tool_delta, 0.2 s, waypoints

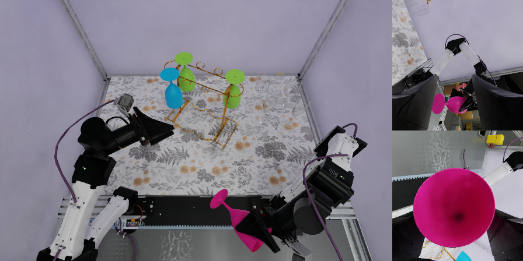R 139 645 58, -65 62 -44, -65 -75 -12, 78. L -86 537 318, 87 -1 49, 15 -95 -27, 55. Camera 940, -1 86 50, 100 1 0

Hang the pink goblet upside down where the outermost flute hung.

R450534482474474500484 L483534515498491481499
